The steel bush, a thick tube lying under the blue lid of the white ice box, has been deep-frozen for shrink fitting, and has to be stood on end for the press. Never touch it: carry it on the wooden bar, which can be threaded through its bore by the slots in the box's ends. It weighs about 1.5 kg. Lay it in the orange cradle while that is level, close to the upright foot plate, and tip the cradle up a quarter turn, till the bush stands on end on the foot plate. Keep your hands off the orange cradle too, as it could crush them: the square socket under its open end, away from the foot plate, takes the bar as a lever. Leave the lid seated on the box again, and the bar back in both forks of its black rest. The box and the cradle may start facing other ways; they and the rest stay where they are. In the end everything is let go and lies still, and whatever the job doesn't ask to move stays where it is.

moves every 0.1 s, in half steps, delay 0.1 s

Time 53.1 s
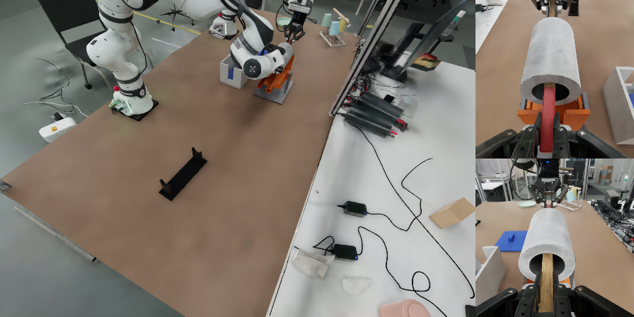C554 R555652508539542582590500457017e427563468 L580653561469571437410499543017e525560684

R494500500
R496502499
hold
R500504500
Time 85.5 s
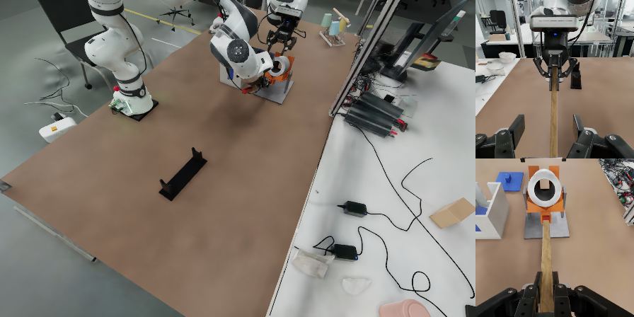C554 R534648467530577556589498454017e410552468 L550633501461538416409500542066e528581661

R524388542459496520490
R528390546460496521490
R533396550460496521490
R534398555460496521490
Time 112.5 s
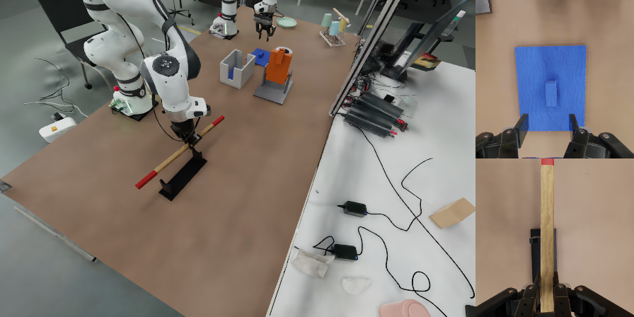C554 R462673384505600506585499447017e395548464 L555685638501600501412500547056e489546704

R462558485507502501490
R467546492507502501490
R471536496506502500490
R476528497
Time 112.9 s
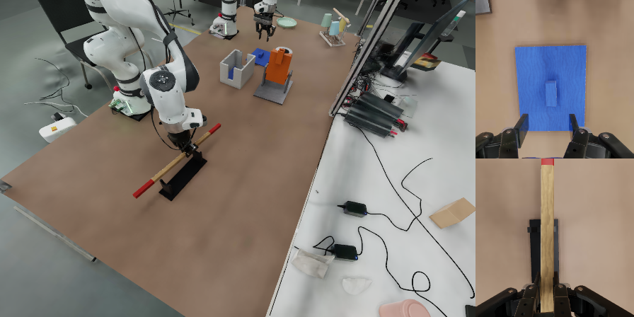C554 R459681380505600506585499447017e398550460 L555685638501600501412500547056e489546704

R477524499
R477522501506502500490
R477522501506502500490
R477522501507502501490
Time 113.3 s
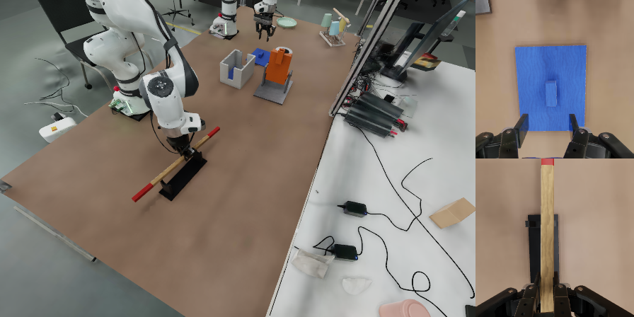C554 R457685378505600505585498447017e400551458 L555685638501600501412500547056e489546704

R477522501507500501490
R480520501506500500490
R482514505
R482510508
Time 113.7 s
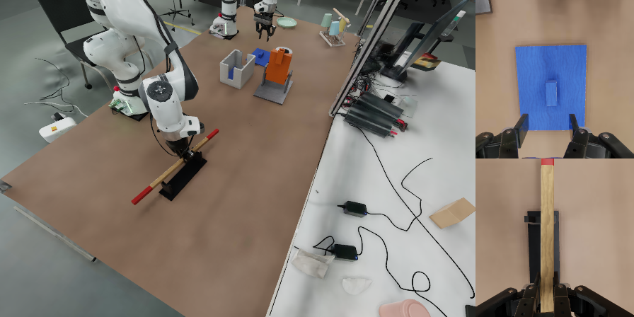C554 R457687377505600506585499447017e401552456 L555684638501600501412501547056e488546704

R484506509506502500490
R484504512506502500490
R484504512506502500490
R484504512507502501490
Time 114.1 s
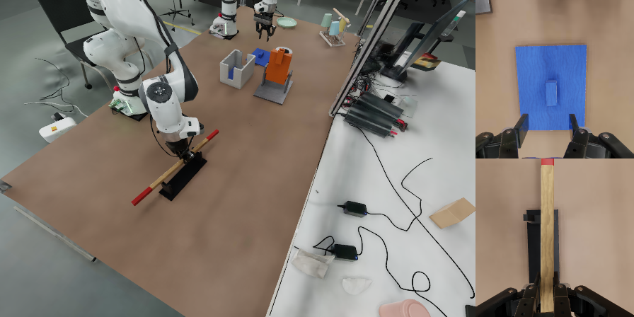C554 R456687376506600506585498447017e402552456 L555684638501600501412501547056e488546704

R485504514
R489502512
R495502509
R499500507
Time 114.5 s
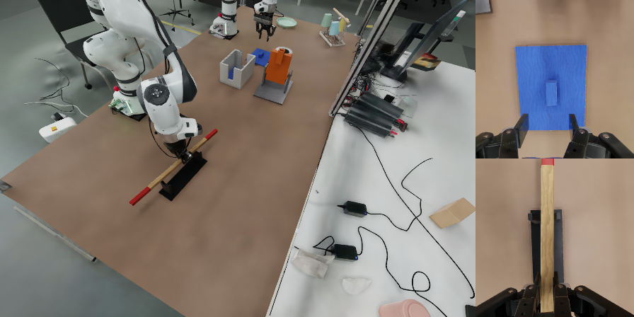C554 R455688377505600508584500446017e401552456 L555684638501600501412501547056e488546704

R500498506
R500498503
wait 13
R501504501501498499490 L500524497
R501512501503496497490 L498546493
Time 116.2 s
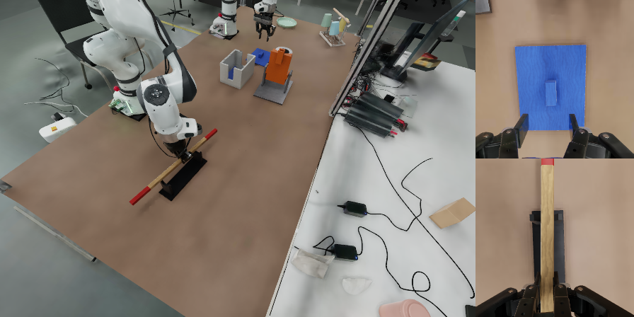C554 R454688378505599509585501447017e401552456 L555685638501600501412500547056e489546704

R501518501505496497490 L498576487
R499524499505496497490 L493600478
R497526495505496497490 L490600469492498509500
R497530492 L488600462490496515500
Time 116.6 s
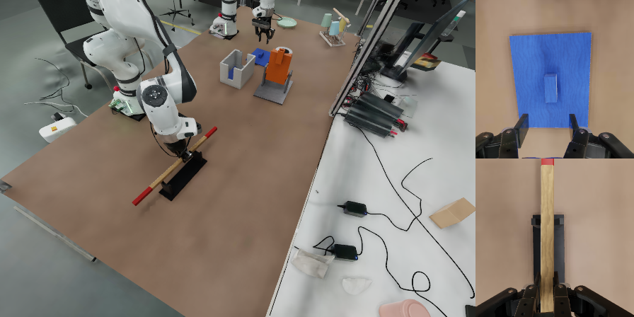C554 R455688379507599511586499448017e401552456 L556692641508600505412504548056e496546703

R496534489 L489590461490496515500
R498534490503498500490 L492578464490496515500
R501534490 L493566462489498512500
R502532486 L492554464491498510500
